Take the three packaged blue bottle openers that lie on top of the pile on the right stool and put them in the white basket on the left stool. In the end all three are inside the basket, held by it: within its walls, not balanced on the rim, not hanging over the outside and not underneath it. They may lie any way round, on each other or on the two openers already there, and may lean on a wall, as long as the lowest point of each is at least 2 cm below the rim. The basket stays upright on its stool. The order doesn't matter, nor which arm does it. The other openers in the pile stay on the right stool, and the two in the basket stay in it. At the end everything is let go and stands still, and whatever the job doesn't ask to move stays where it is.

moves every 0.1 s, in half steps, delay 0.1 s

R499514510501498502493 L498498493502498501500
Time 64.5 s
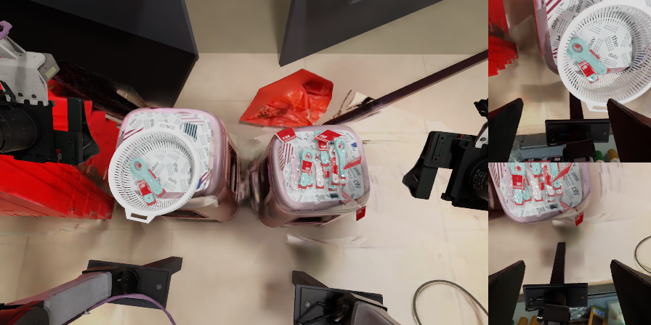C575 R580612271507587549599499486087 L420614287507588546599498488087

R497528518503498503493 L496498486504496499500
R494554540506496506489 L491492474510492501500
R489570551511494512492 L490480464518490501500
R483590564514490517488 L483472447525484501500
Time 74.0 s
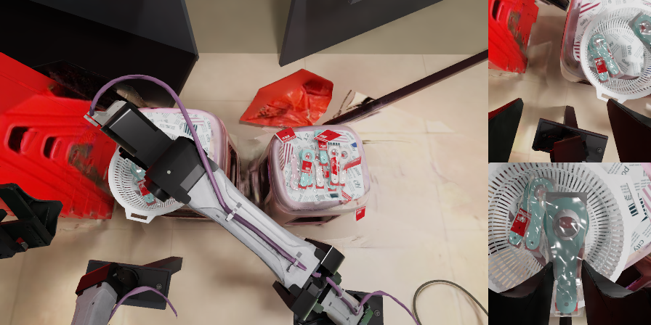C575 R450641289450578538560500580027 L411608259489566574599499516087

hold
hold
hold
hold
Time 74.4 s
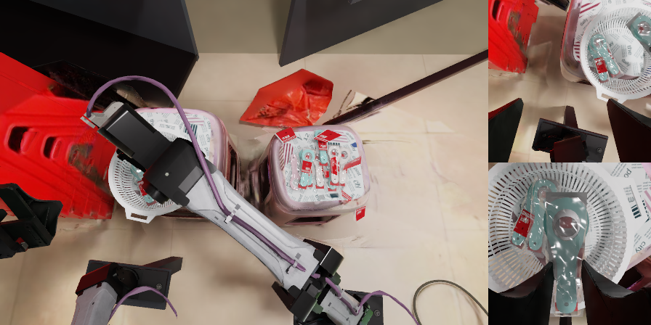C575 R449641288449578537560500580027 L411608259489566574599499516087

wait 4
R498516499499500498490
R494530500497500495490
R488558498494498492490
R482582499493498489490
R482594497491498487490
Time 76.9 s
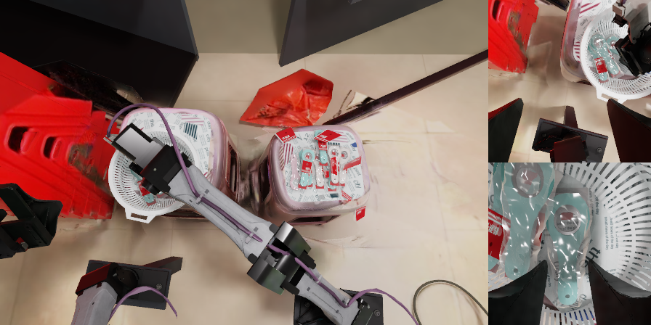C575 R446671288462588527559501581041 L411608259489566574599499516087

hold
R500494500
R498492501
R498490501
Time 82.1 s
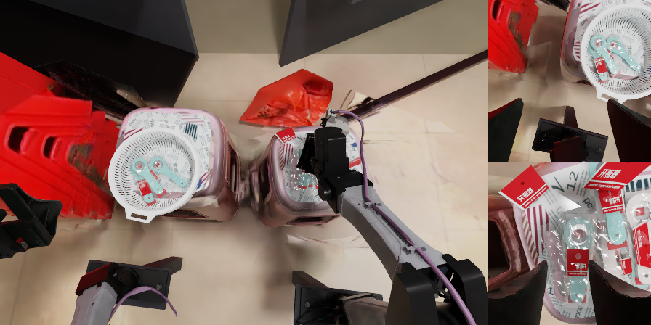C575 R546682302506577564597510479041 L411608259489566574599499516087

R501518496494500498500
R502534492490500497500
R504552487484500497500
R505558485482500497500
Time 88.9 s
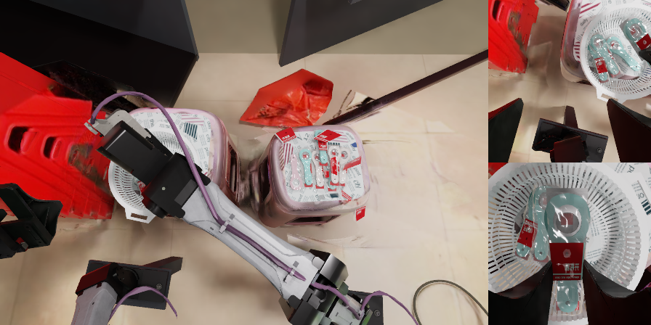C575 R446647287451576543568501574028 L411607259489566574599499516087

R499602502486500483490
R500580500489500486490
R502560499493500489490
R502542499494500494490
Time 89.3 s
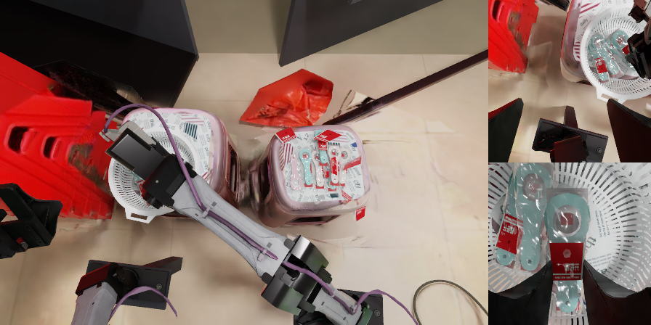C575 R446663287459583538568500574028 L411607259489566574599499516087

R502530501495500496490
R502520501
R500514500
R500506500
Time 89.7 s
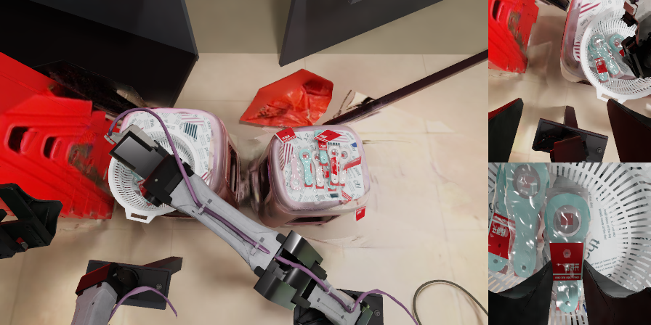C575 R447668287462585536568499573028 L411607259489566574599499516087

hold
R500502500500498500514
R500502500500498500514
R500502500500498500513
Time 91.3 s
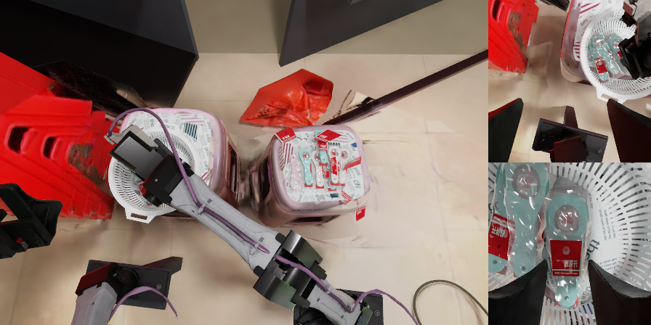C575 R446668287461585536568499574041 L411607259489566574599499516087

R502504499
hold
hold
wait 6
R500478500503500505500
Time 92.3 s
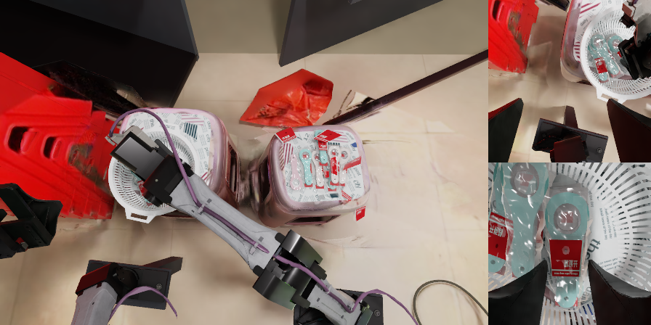C575 R447669286462585536568499574041 L411607259489566574599499516087

R500460500504500507500
R503414497511500514500
R503364497516500522500
R529320507520504529500
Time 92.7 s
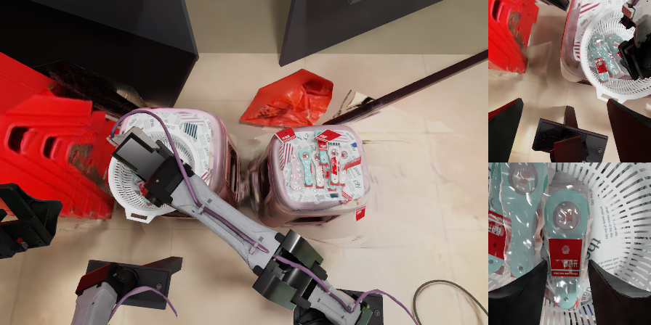C575 R447668286462585536568499574041 L411607259489566574599499516087

R553298518524508532500
R600344535515514521500
R643404558506522508500
R668466567497526495500
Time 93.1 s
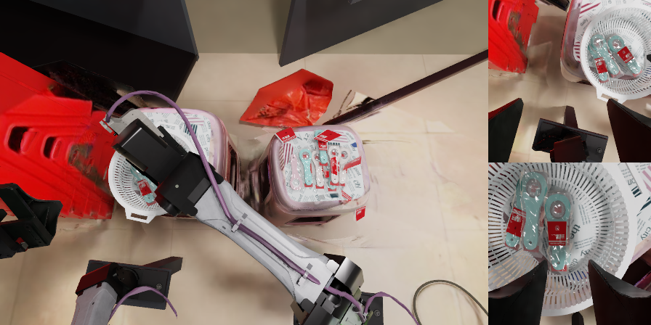C575 R456644288453576545570502571041 L411607259489566574599499516087

R671498562493526489500
R666512552494528492500
R661508547497530497500
R658510546499532502500
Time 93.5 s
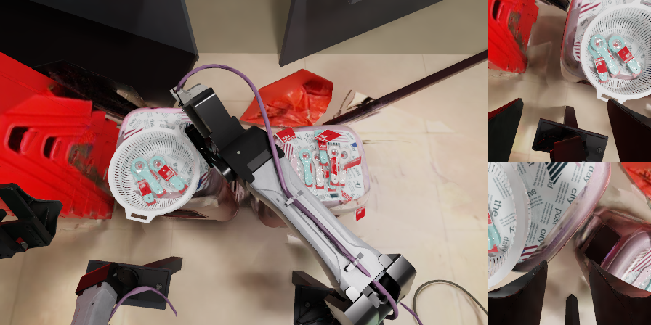C575 R484649300467582547582500557041 L411607259489566574599499516087

R655514547501534502500
R654528544501536502500
R650538541499536502500
R649544539498536501500
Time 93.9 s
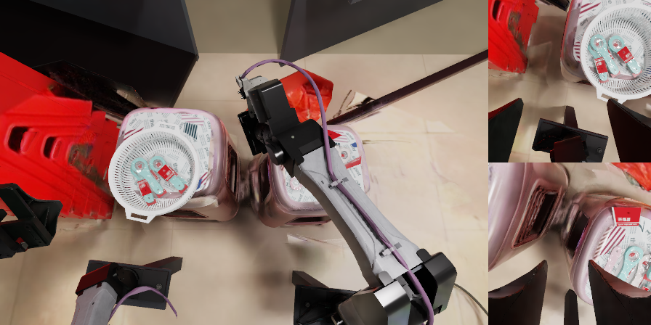C575 R511657308479583551592500539041 L411607259489566574599499516087

R647542538498538501500
R646544542500538500500
R646554542498538499500
R637570537494536498500
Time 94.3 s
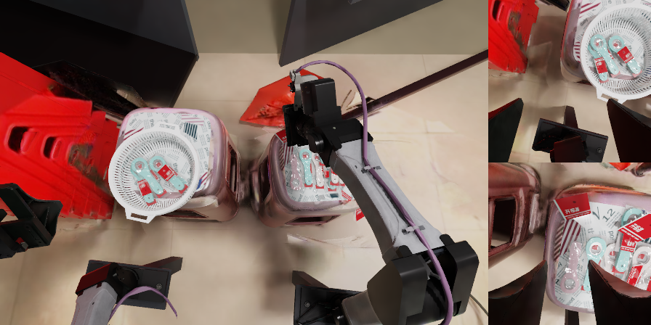C575 R536665315490583555598500517041 L411607259489566574599499516087

R627586530490534499500
R598586521490524499500
R576576517494516500500
R549556511496508499500
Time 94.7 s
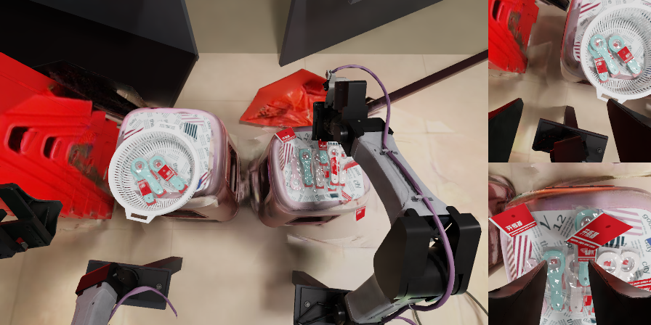C575 R555678321500585553600500500041 L411607259489566574599499516087

R534542504
R518524501
R513514500
R509510498
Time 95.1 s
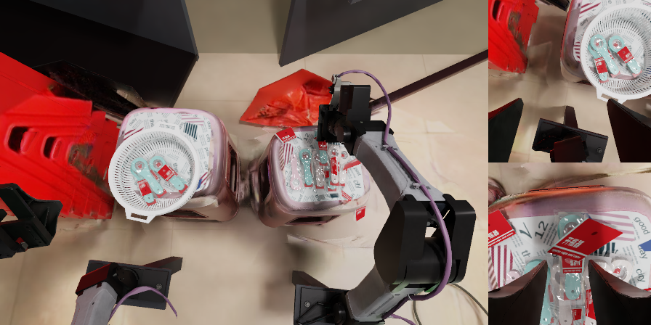C575 R560684322501585552600499498041 L411607259489566574599499516087

R509508498
R509508498
R507508498
R504506499
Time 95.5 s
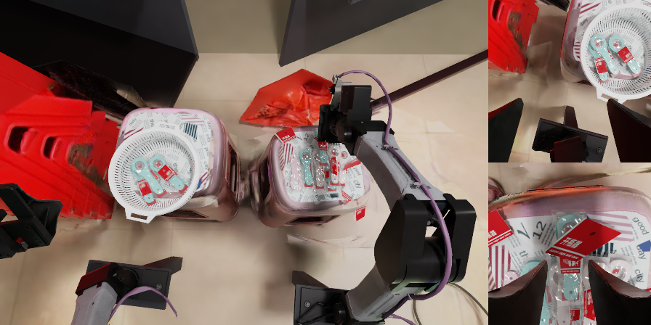C575 R561684322502585552600499498041 L411607259489566574599499516087

hold
hold
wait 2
R501514496498500501500
R502530494494500500500
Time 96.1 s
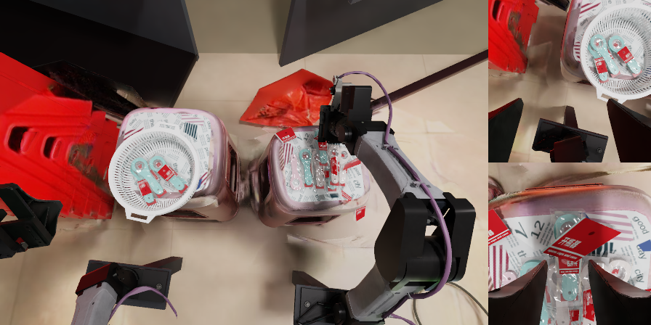C575 R561685322501586552600500498041 L411607259489566574599499516087

R502550486487500500500
R499560481485500500500
R499552483487500500500
R500540487489500501500
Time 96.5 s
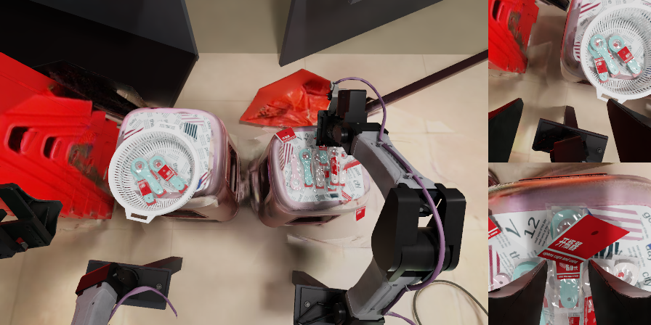C575 R561693320501589546600500498041 L411607259489566574599499516087

R498528491492500500500
R500524494494500500500
R499512496
hold
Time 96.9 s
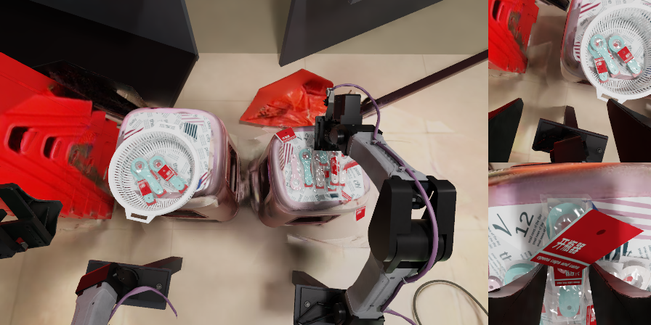C575 R561698318501591542600500498041 L411607259489566574599499516087

hold
hold
R499498502500500500460
R500498500500500500460
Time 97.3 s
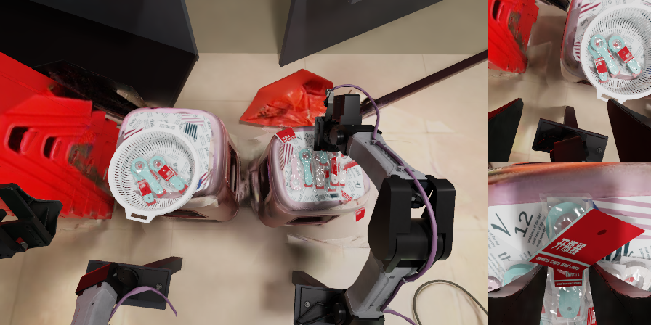C575 R561699318501591541600500498036 L411607259489566574599499516087

R499498502500500500470
R499498502500500500470
R499498502500500500470
R500480506504500499490
R500464513508500500490
R500426521519500499490
R500388529527500500490
R475342526535494500490
R451314518541488502490
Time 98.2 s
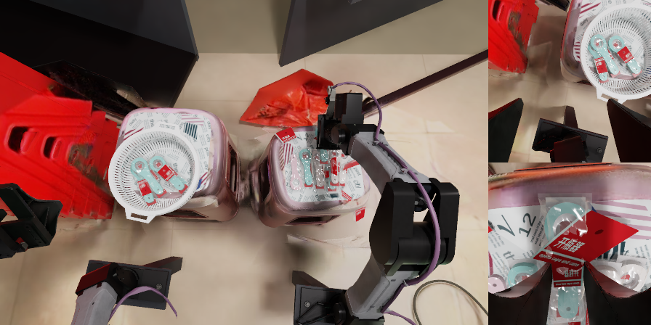C575 R561693319501589545600500498030 L411607259489566574599499516087

R408326493533476502490
R369356469520466502490
R346384451510460501490
R344392451510460503490
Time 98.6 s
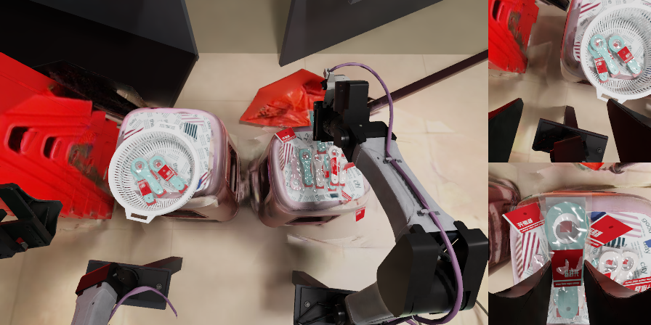C575 R548670318495583556600500509030 L411607259489566574599499516087

R350378459515462505490
R350360465521462506490
R348352464522462509490
R347356460520462508490
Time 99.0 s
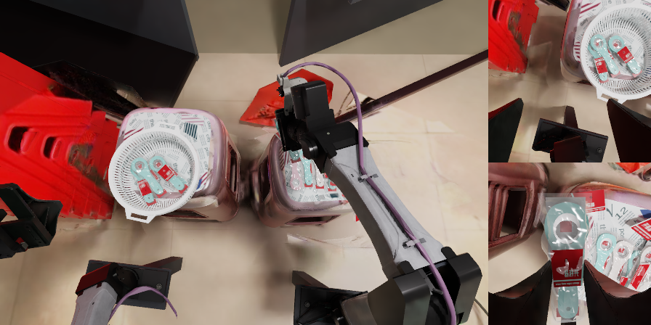C575 R524659310483583552595500531030 L411607259489566574599499516087

R344370455518462510490
R341382452518462510490
R338408447516462509490
R335436444512462508490
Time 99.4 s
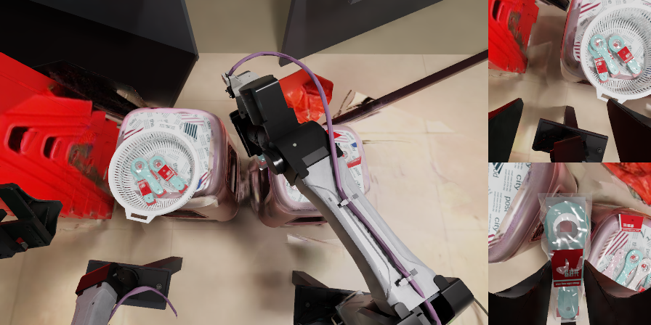C575 R499641302468579553586500552030 L411607259489566574599499516087

R336472440506464506490
R336488440505464506490
R346498441506468506490
R357500442506470506490
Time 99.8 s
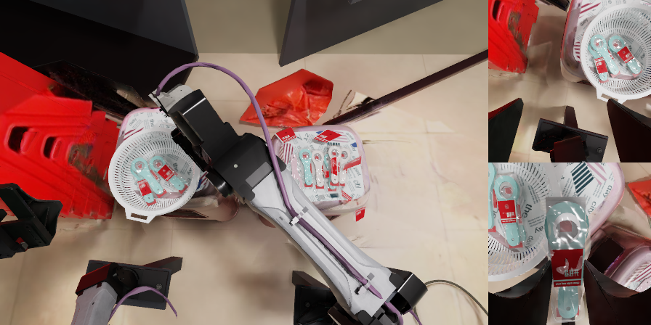C575 R472639293455576546572500569030 L411607259489566574599499516087

R379498451508474507490
R395492462508478509490
R422486474508484509490
R441482482506488508490
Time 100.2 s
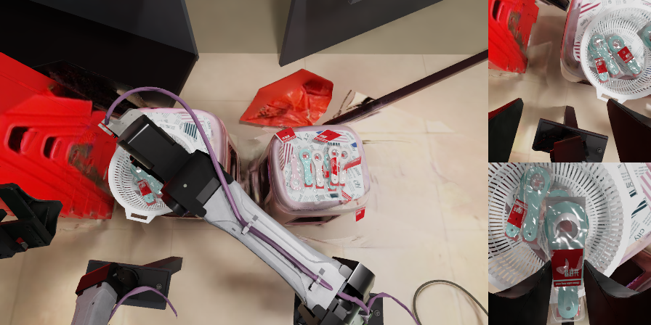C575 R453643286449576540562500579030 L411607259489566574599499516087

R462478487506492508490
R474478490506494506490
R480478492505496506490
R482478490505496506490
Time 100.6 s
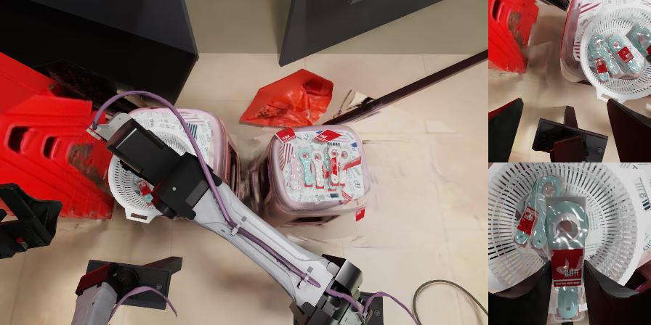C575 R450643285447575540560500580030 L411607259489566574599499516087

R482478490505496506490
R482480490505496506490
R483480493505498506490
R490484497
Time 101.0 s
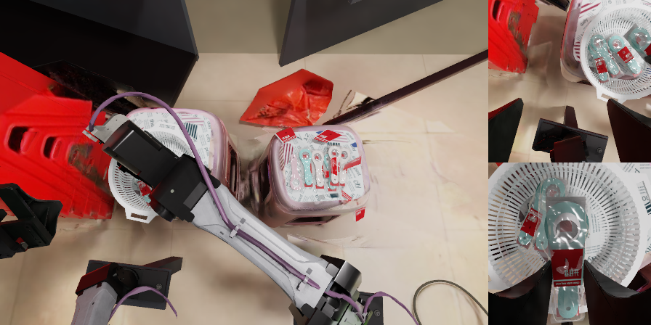C575 R448642284446574540559500581030 L411607259489566574599499516087

R498490501
R501494502
R501494502
R502496501
R500496500
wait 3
R499514502498500499490
R497528503497500497490
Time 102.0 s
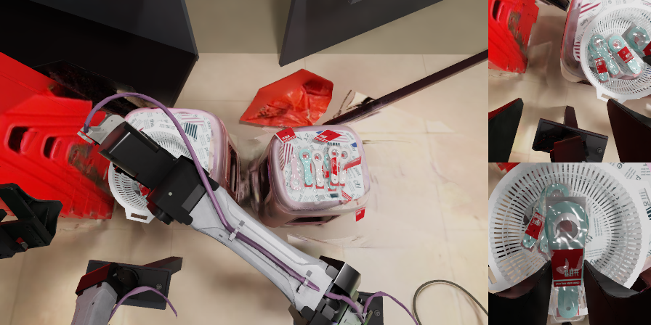C575 R447641284444573540558500581030 L411607259489566574599499516087

R496560505492500491490
R496594505489500486490
R496616507487500481490
R503628503484500476490
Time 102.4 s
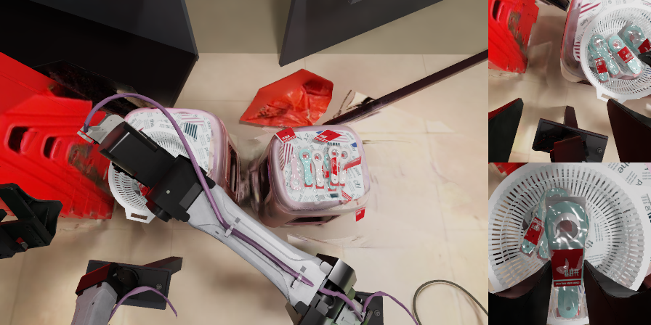C575 R445644285444573540558500581030 L411607259489566574599499516087

R509616498484500478490
R509598497487500481490
R511576497490500484490
R514568496489502486490
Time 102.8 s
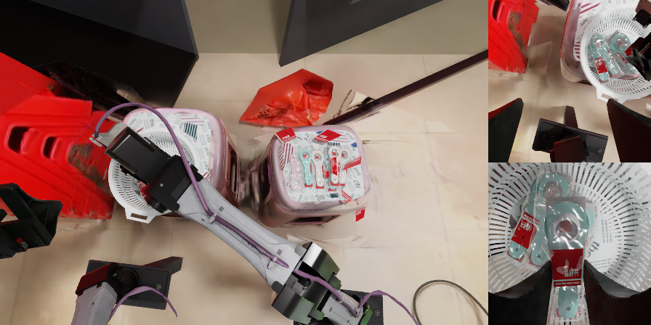C575 R444657286450579536558500581030 L411607259489566574599499516087

R514560496491500487490
R512550495493500489490
R512544495493500489490
R514542496492500491490
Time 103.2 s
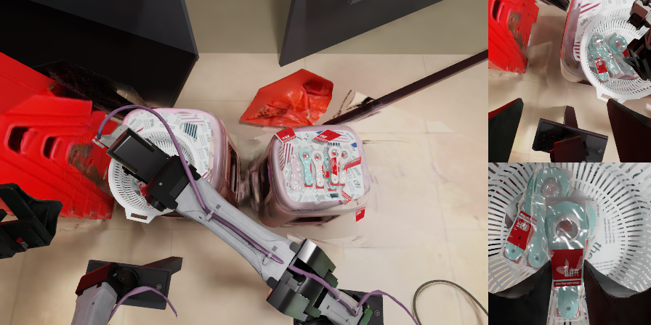C575 R444660286451580535558500581030 L411607259489566574599499516087

R512542495492500491514
R512540495492500491513
R512538495494500492511
R512530495494500492500
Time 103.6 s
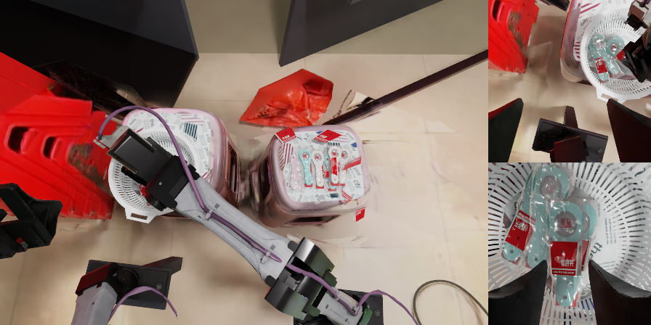C575 R445662285452581534558500581042 L411607259489566574599499516087

R507518496
R502506499
hold
R500494500
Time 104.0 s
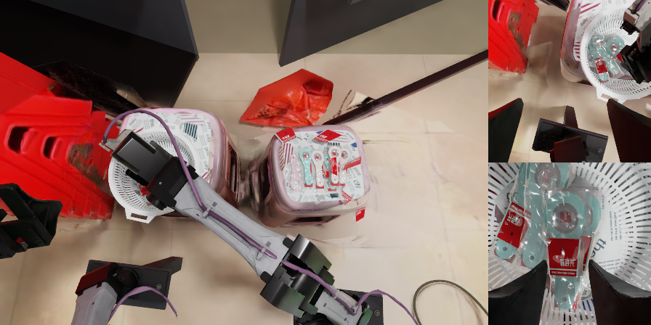C575 R446665284455583532558500581042 L411607259489566574599499516087

R498494499
R498494499
R500494500
R499494502
R498494501
R498494501
R498494501
R498494501
R498494501
R499494502
R499494502
R499480502503500503500
R500466500505500506500
R501434498509500513500
R502400499513500519500
R513358491519500527505
R524330484522500532505
R542344471518500524520
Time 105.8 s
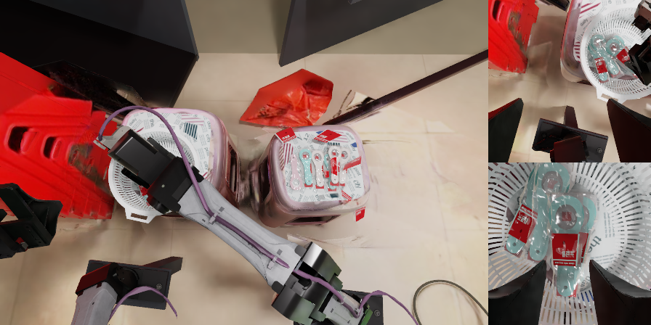C575 R446655284449578536558500581045 L411607259489566574599499516087

R556372460511500514517
R558418459505500506526
R558450459500500500517
R547470468500502500517
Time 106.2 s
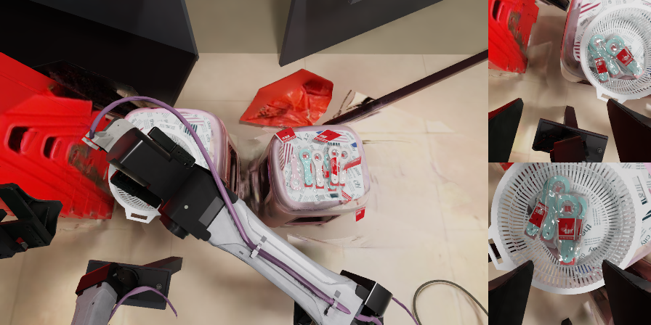C575 R453635279443571541558500582074 L411607259489566574599499516087

R537476474500502500508
R526480483502502501505
R520486489
R517490493
